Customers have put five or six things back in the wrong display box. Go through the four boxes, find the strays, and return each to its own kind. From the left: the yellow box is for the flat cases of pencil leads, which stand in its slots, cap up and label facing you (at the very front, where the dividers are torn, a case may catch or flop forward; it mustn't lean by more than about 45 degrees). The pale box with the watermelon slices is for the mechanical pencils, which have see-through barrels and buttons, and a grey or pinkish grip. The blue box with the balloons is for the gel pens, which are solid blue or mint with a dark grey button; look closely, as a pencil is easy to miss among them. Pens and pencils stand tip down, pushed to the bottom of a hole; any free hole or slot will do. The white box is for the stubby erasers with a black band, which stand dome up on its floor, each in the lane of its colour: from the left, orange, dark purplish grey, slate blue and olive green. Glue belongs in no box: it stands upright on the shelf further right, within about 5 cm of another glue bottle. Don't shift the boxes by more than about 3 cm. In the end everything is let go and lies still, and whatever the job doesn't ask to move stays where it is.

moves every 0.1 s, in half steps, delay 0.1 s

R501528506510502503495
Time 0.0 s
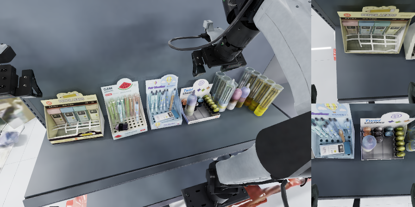C544 R545564356490589544597499524099 L413563324488587548597500525098

R501556510520504506495
R501574516529504509491
R499560530541504510493
R500542544547506512500
R497540552549506512493
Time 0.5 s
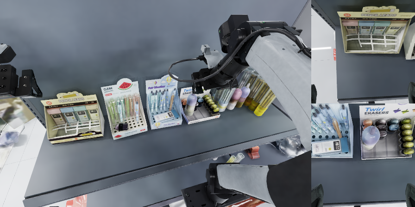C544 R546583354490586551598499522088 L413563324488587548597500525098

R497542552549506512493
R498538550547504512500
R499534550547504512493
R499524550547504512494
R498518546545504512500
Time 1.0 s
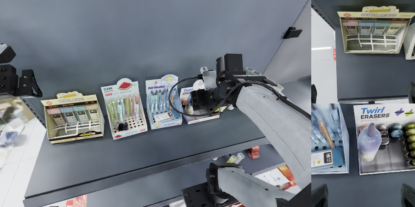C544 R546598357488576564598501518077 L413563324488587548597500525098

R498504542541502510500
R498494540539502510495
R499486536535502507495
R497486530530500507500
R498484526526500506500
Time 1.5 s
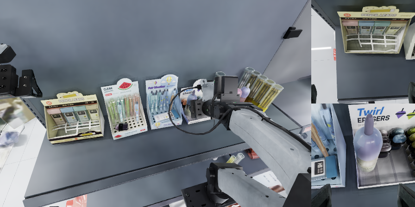C544 R546607361487564575599502516071 L413563324488587548597500525098

R498484522524500506500
R498490518522500506500
R499492516520500506500
R499492516518502506500
R499486516516500503500
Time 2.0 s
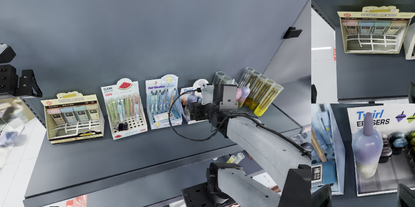C544 R546610362486559580599503516071 L413563324488587548597500525098

R499482514514500503500
R499482512510500503500
R499484510508500503500
R499486508508500503500
R499486508508500503500
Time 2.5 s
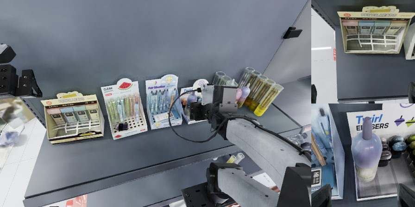C544 R546609363486556582599503515071 L413563324488587548597500525098

R499490506506500503500
R500494504
hold
hold
hold
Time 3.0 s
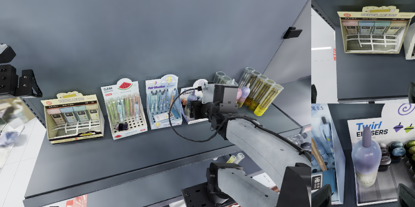C544 R546607364485553583599503515071 L413563324488587548597500525098

hold
R496514520
R494524542
R493528556
R495520558
R493496556512500497500
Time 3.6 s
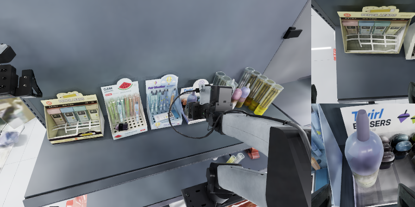C544 R546616368485559580599505515071 L413563324488587548597500525098

R494472550518500498500
R496470548516500497500
R496472544514502497500
R494478542510502497500
R495482536508502497500
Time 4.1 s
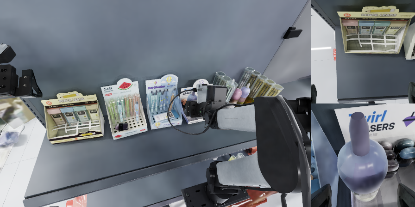C544 R545618374484557581599505515071 L413563324488587548597500525098

R497482534508502497500
R497482534508500497500
R495484534508500499500
R495482530508500499500
R496480524508500497500
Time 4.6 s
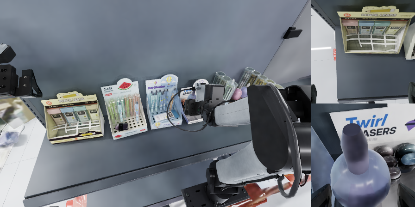C544 R545619378485556581599505515071 L413563324488587548597500525098

R496478520508500497500
R496480518506500497500
R497482516506500497500
R497482516
R497486512
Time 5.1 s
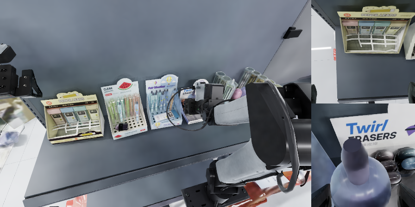C544 R545618379485555582599505515071 L413563324488587548597500525098

R499492506
hold
hold
hold
hold
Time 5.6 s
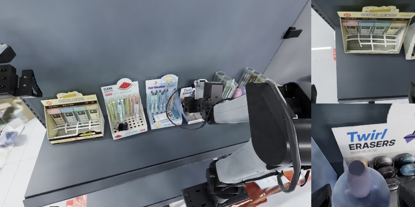C544 R545617380486553583599503515071 L413563324488587548597500525098

R498500500498500500466
R498500500498500500466
R498500500498500500482
R500502498498500500492
R500502498498500500492
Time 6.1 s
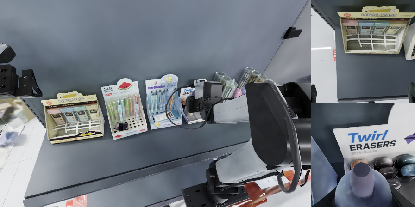C544 R544616381486553583599503515045 L413563324488587548597500525098

R500502498500500500492
R500484498
R500466498
R507438485
R516410473
R541420464
R560448457500498500490
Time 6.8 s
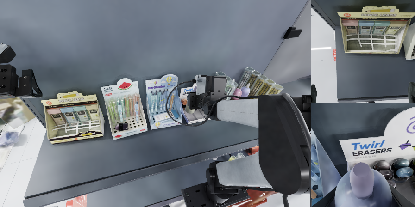C544 R546605378486552585599503514045 L413563324488587548597500525098

R566484454494494501490
R561496451492490501490
R556486453498484502490
R550474458504484500490
R553472467508482501490
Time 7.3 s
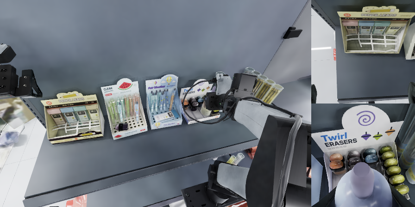C544 R563604370490556582599504509045 L413563324488587548597500525098

R553476471508480501490
R552480475506480501490
R553494489506480501490
R552502501506480501490
R554508507506482501490
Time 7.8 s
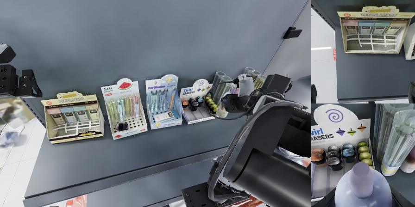C544 R580603366488556582599505511044 L413563324488587548597500525098

R559506513508484501490
R563504518510484499490
R560504520510486499490
R562506520510488501490
R564506520510488501490
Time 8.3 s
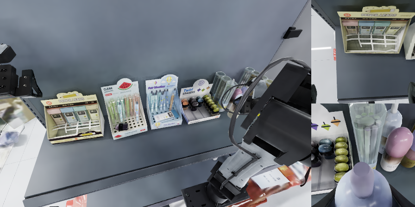C544 R594607369485557581599506514045 L413563324488587548597500525098

R564506520510490501490
R565508518510490501490
R563512518510490503490
R563512516508490505490
R554520529508490505490
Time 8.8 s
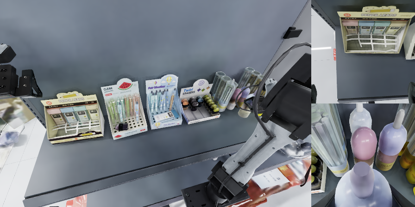C544 R611611374485556582599504515045 L413563324488587548597500525098

R539522538508492505490
R519518532507492507490
R503514534508494505490
R493506537508494505490
R486504543510494503490
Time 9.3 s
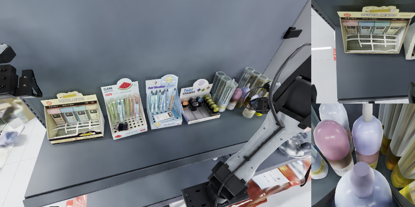C544 R619617379484556581599504516045 L413563324488587548597500525098

R488506539508496505490
R494506528506498505490
R498506518506500505490
R499508514
R499510514
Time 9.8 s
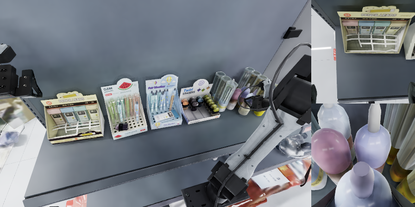C544 R617619385482554582598504518045 L413563324488587548597500525098

R495516514
R493520511
R493516509
R493512505
R494508501
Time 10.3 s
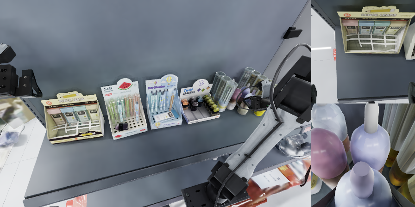C544 R618621387483553583598503518045 L413563324488587548597500525098

R494506501
R492506499
R492506499
R492506499
R490506499
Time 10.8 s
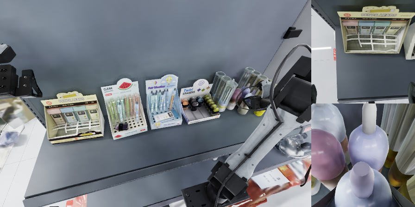C544 R618621387483553583598503518045 L413563324488587548597500525098

R490506497
R490506497
R490506497
R492506497
R494506497
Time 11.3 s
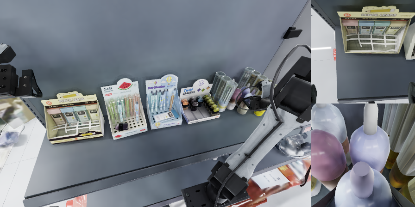C544 R617621388482552584598504518045 L413563324488587548597500525098

R496506498
R496506498
R496506498
R498506498
R498506498
R498506498
R498506498
R498506498
R498504498
R498504498
R498504498
R498504498
R498504498
R498504498498500502518
R498504498498500500518
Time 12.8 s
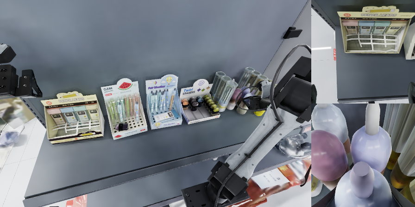C544 R617622387482552584598505519047 L413563324488587548597500525098

R500502500498500500513
R508488503505500494500
R512482505505500492500
R512482505507500493500
R518468480507500493500
R522452456505500492500
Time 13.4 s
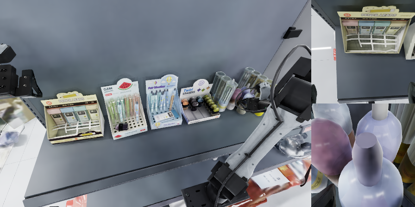C544 R615624387479554582598509519062 L413563324488587548597500525098

R518450453505500492500
R520432430505500494500
R516426411505498494500
R486430408
R459434418504496498500
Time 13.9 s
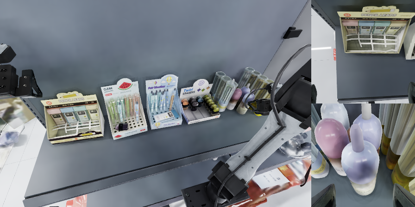C544 R621616375483554583598506516062 L413563324488587548597500525098

R439448440502492500500
R421464463502492502500
R416474474502494502500
R409482480
R409476488
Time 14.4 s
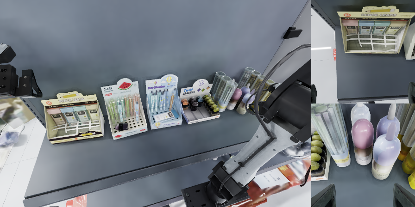C544 R609609365481553583598506518062 L413563324488587548597500525098

R414474492
R424476491
R428480494502506498500
R428486494500508498500
R430490494500508498500
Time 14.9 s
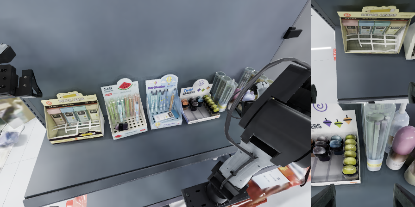C544 R590606363478552583597506522062 L413563324488587548597500525098

R430492496500508496500
R432496496500510496500
R436498498500510498500
R438498498500512498500
R440498499500512498500
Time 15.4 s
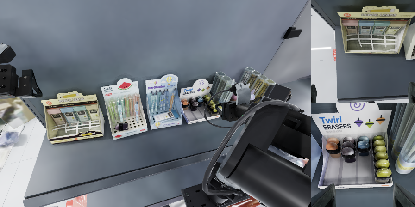C544 R569606361476553582597506524062 L413563324488587548597500525098

R440500499500512498500
R442500499502514496500
R442500501502516496500
R446498501502518498500
R447496503504520498500
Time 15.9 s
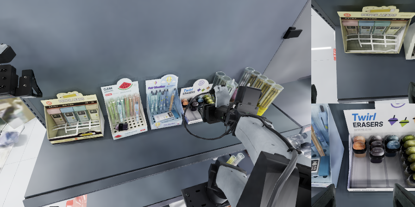C544 R552608359474554580596505527062 L413563324488587548597500525098

R449496505504522498500
R451496506506522499500
R455494512504524498495
R454494520504524500495
R456494524504524500500
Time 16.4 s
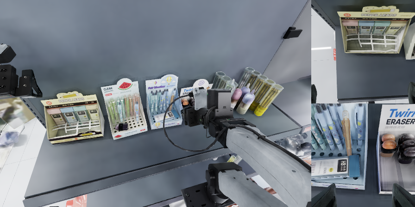C544 R534610357474557578596505529059 L413563324488587548597500525098

R470498543498524504481
R483492557497522506481
R488476567499520508490
R486470561505514509500
R487464555507510509483
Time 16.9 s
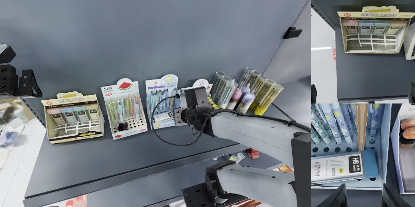C544 R526618362478568570597507523039 L413563324488587548597500525098

R490470549505508509483
R492474543505506507491
R494476540505506507500
R495476536505506507500
R495476538505504507500
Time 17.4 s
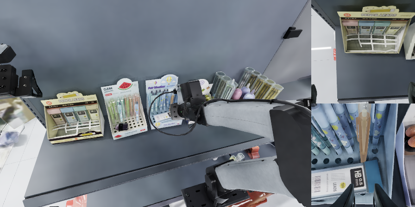C544 R524619366478571567597510521022 L413563324488587548597500525098

R495476538503504506500
R497478534503504506500
R502478526506506505500
R504478520508506503500
R507478517508506503500
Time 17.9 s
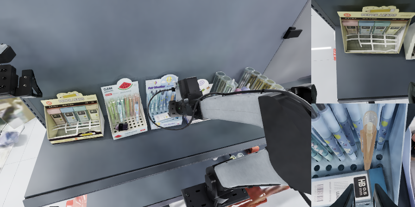C544 R522619369476572565597512522022 L413563324488587548597500525098

R507478517508506503500
R507478517508506503500
R505478516508504503500
R503480514508504501500
R503486510506502501500
R501490506
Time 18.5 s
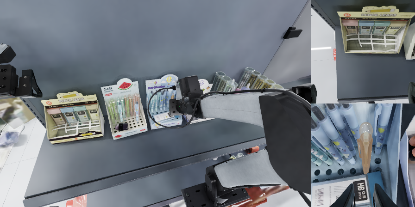C544 R523617370476571567597513520022 L413563324488587548597500525098

R502492504
R500494504
R500496502
R500496502
hold
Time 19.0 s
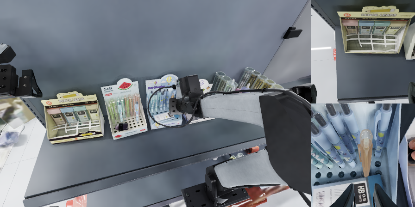C544 R523616371476570568597513520022 L413563324488587548597500525098

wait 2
R499510514
R496520526
R495524530
R494530526
R494524522
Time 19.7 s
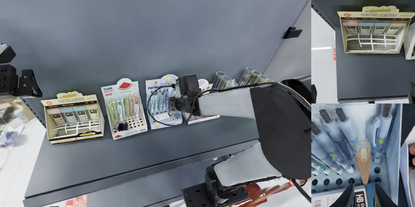C544 R522618374477569568597513520022 L413563324488587548597500525098

R492520519
R495518514
R495518512
R495520512
R495524514
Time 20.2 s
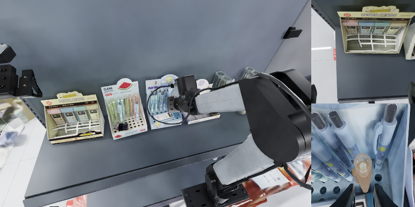C544 R521620377477568569597513520022 L413563324488587548597500525098

R495526512
R495522508
R498518504
R498514502
R498514500
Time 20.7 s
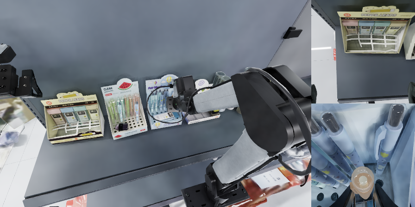C544 R521621379477568569597513520022 L413563324488587548597500525098

R498516498
R500518498
R500516496
R500510498
R498504498
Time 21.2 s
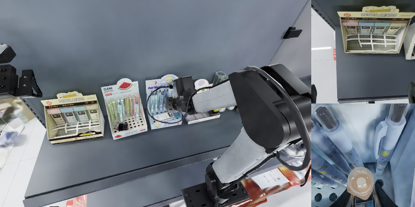C544 R521623380477569568597513520022 L413563324488587548597500525098

hold
hold
R500502498500500498484
R500502498500500498484
R500502498500500498494
hold
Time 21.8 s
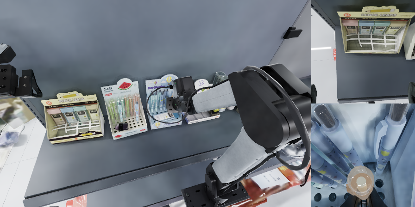C544 R521623380477569568597513520009 L413563324488587548597500525098

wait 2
R504482498
R508462499
R506434497
R505408494
R505398492
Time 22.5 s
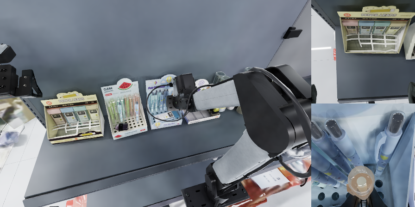C544 R521618380477569569597512520009 L413563324488587548597500525098

R507406487
R514448451492500497500
R519480419490500497500
R519502419488500497500
R491514425490500495500
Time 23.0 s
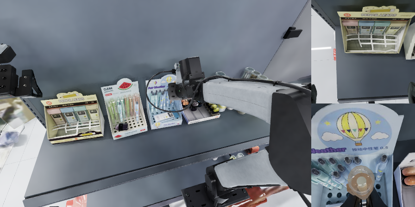C544 R522601376476565572597513521009 L413563324488587548597500525098

R460518432492498495500
R450520435494498495500
R449510447496502498500
R445504463500506496500
R441504469500504496500
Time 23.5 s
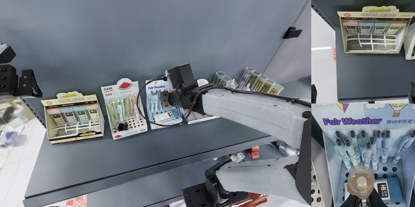C544 R510602364474567570596509528009 L413563324488587548597500525098

R436502474502506496500
R435494482504506498500
R433484486508506501500
R431480488510506501500
R427480487510508501500
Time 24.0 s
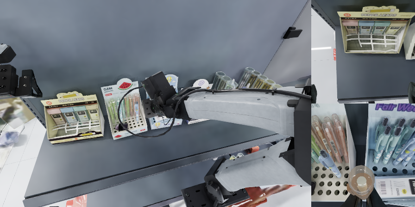C544 R496605358474568569595504532009 L413563324488587548597500525098

R427480489510506503500
R426482499510508503500
R427486507510508503500
R431488512508506503500
R446498519508506505500
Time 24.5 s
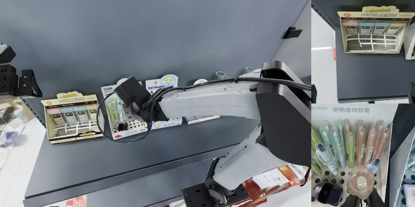C544 R478605356474566571594500535009 L413563324488587548597500525098

R463504527505508507500
R471510530503508506500
R478504524503506506500
R486502517503506506500
R491500511503506506500
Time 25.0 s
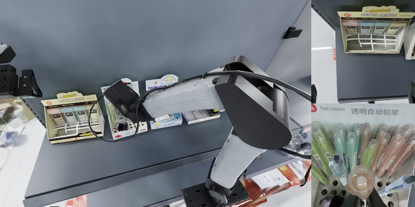C544 R472609359474565571594499535009 L413563324488587548597500525098

R495506508503506506500
R499510506504506504500
R504514504502506504500
R508522501
R510526499
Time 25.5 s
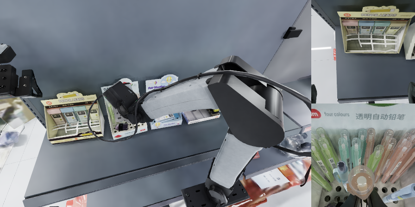C544 R470610360473563573594501534009 L413563324488587548597500525098

R510522499
R510514501
R508508501
R508508499
R510510499
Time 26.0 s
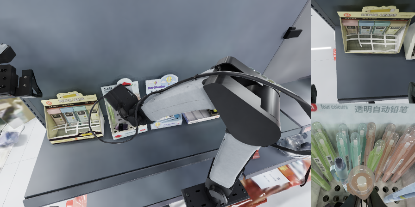C544 R470612360472563573594502534009 L413563324488587548597500525098

R510510499
R508506501
R502502500
R502500500
hold
